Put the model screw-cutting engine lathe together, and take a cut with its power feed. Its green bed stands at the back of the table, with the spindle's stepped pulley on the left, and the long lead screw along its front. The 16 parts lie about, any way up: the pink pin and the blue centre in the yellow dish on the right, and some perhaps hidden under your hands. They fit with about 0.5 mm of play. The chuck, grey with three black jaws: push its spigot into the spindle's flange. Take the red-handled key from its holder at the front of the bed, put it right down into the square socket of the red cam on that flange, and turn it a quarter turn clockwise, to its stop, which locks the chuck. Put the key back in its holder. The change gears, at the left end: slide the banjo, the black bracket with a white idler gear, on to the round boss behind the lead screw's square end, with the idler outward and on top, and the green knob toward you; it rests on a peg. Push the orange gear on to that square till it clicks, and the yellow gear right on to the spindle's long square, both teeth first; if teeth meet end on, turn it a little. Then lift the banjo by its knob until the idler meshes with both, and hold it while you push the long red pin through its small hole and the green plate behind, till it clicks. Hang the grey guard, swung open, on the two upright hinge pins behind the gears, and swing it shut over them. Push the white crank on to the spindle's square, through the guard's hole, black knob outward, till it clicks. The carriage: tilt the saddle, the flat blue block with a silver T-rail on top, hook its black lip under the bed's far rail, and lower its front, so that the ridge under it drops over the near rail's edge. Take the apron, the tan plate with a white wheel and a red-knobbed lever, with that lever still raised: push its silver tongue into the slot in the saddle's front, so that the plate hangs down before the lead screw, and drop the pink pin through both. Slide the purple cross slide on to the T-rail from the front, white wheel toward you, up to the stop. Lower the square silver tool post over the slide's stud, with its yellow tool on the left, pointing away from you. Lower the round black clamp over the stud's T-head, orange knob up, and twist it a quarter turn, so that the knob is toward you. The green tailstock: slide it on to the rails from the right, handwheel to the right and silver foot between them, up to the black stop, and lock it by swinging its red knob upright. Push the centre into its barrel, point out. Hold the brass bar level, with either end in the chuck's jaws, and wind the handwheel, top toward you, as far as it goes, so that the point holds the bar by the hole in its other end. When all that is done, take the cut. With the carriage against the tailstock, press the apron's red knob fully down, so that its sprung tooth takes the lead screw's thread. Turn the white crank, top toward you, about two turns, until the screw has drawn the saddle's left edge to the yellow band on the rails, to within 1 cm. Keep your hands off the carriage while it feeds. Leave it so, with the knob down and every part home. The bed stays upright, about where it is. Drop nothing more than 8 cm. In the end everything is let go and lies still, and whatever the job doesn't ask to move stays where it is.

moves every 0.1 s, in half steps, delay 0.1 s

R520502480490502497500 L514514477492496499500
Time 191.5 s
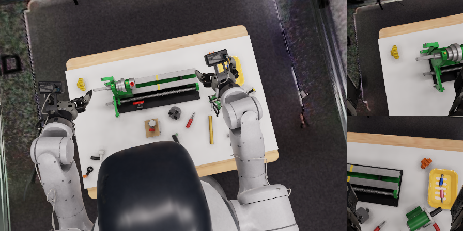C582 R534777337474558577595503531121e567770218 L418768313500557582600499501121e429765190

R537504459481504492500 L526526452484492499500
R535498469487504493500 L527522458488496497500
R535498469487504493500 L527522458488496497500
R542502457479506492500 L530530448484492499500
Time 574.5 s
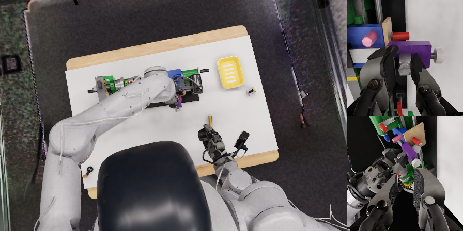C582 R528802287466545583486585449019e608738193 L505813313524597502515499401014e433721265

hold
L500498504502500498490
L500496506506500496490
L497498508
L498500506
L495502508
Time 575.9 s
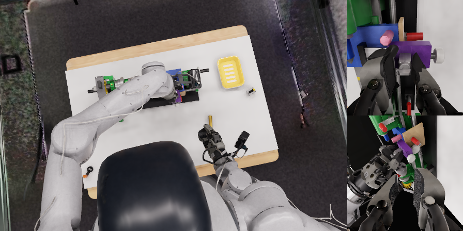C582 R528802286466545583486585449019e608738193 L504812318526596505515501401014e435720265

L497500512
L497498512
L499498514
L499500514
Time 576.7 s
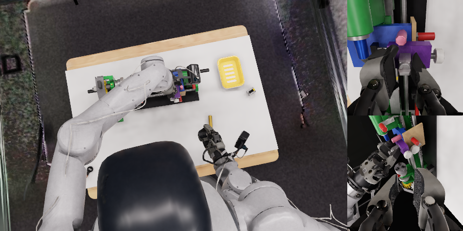C582 R528802286466545583486585449019e608738193 L503812323526596505514501401014e439720265

L497500514
L497500512
L499500510
L499500510
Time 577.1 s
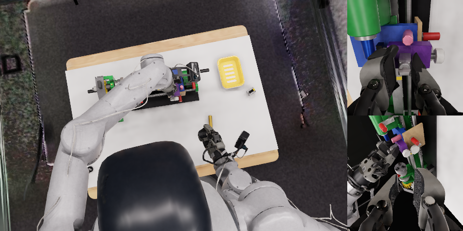C582 R528802286466545583486585449019e608738193 L503812325526596505514501401014e441720265

L497500510
L497500508
L499500508
L499500508
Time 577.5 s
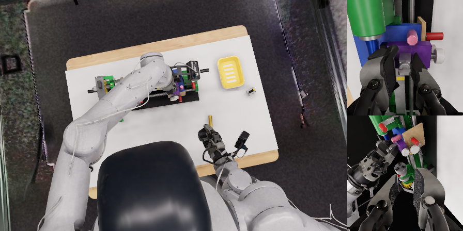C582 R528802286466545583486585449019e608738193 L503812326526596505514501401014e442720265

L500500504
hold
hold
R500500500500500500527 L500500502500500500514
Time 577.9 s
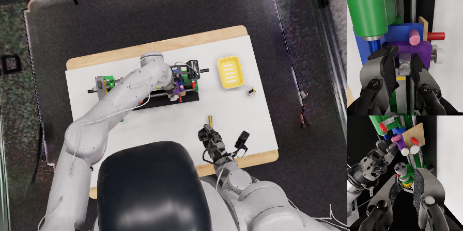C582 R528802286466545583486585449019e608738193 L503812326526596505514501401014e443720265

R500500500500500500527 L500500502500500500508
R500500500500500500516 L498500502500500500505
hold
hold
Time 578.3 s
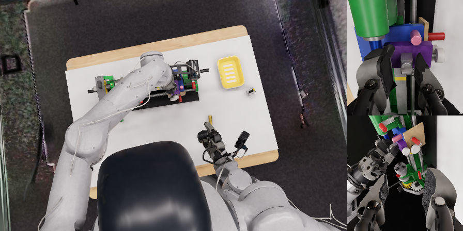C582 R528802286466545583486585449044e608738193 L503812327526596505515501401022e443720265

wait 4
R530504506510496497500 L498496500
R559508511523492494500 L498490500
R564516507521492490500 L500488498
R564516505523492488500 L500488498
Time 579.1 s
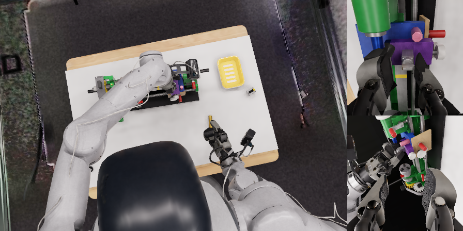C582 R535802288464536586489590458044e611735194 L502811327526596505515501401022e442720265

R567510509529492486500 L498486498
R550514504517494487500 L498490498
R544510506517494485500 L500488498
R551504510528490482500 L498486498
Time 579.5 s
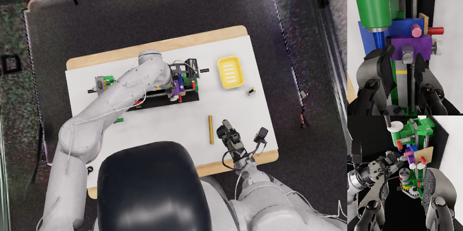C582 R546803290462524589498596473044e613733196 L501809327526596505515501401022e439718266

R561510513528490478500 L498482500
R557508515528490476500 L498484498
R551506514528490474500e487516493 L498484498
R549508516526492474500e483520491 L498484498
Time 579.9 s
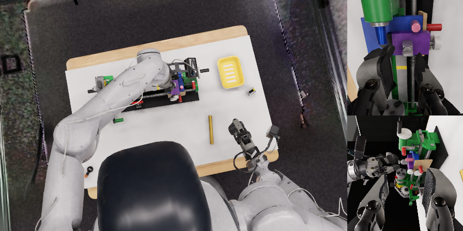C582 R556804292457511590515599495044e613734197 L500806327526596505515501401022e437717267

R547506516524494474500 L498482498
R543506515522492472500 L498482498
R541506515520492472500 L498480498
R539506515521492470500 L498478500500498498500
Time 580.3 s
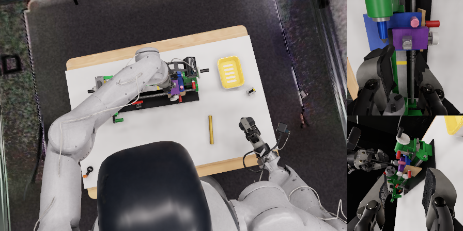C582 R565805294451505587534593514044e611737197 L500802326526596505515501401022e434715267

R535506515519492469500 L498474500500496494500
R533508517517492469500 L496472498498496494500
R529508516517492467500 L496472498
R529506516515492467500 L500472500500498496500
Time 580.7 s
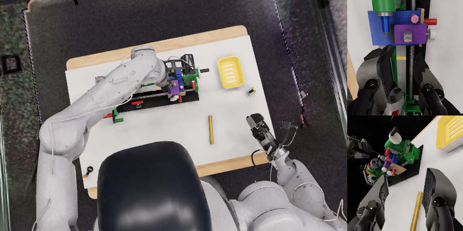C582 R571807297446505584553580529044e610739198 L499797326528596505517500401022e430713267

R527508516513492465500 L500472500500498494500
R525508516511492465500 L498472498498498494500
R523508516509492465500e524478524 L498468500498496494500
R523508516509492465500e528472526 L498468500499496492500
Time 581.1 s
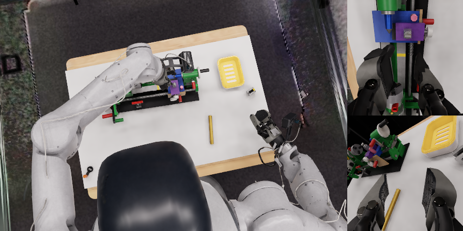C582 R577809300443512581569561539044e610739199 L498792326532595505519499402022e426711267

R513512509505490462500 L498468500501496492500
R513514509503492462500 L498468500500496494500
R511510509503492464500 L498466498498496494500
R511510511503492464500 L498466498498496494500e478502494
